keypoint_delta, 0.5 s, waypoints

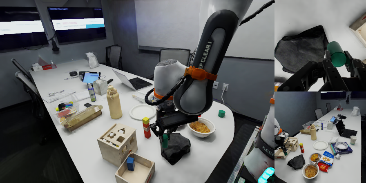R 82 454 450, -1 100 1, -96 -1 -27, 29. Camera 615, -4 43 90, 100 10 0

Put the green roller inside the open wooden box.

R323527427477499491532501509
